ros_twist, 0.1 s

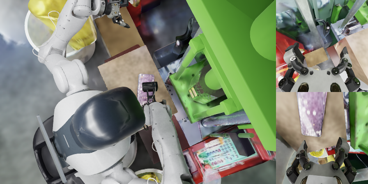R 273 1 394, 10 23 -97, 94 -35 1, 98. L 357 450 434, 76 -31 -57, -38 -92 -1, 121. Camera 149 -91 1691, 7 14 -99, 90 -43 0

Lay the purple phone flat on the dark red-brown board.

right_twist: {linear: {x: -0.006, y: 0.096, z: 0.002}, angular: {x: -0.32, y: 0.09, z: -0.16}}
right_gripper: {position: 0.098}
left_twist: {linear: {x: 0.000, y: 0.000, z: 0.000}, angular: {x: 0.00, y: 0.00, z: 0.00}}
left_gripper: {position: 0.121}
